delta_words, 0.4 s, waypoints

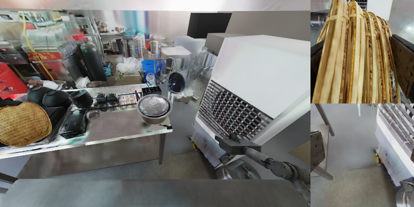R 434 594 352, -1 63 78, 100 1 1, 78. L -614 333 345, 99 14 6, 14 -99 5, 43. Base. Camera 655, 0 66 75, 100 -1 0

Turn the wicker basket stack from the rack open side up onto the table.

R right 0 L right 32 down 4 away 9 tipaway 10 cw 1 tipleft 6 close 43
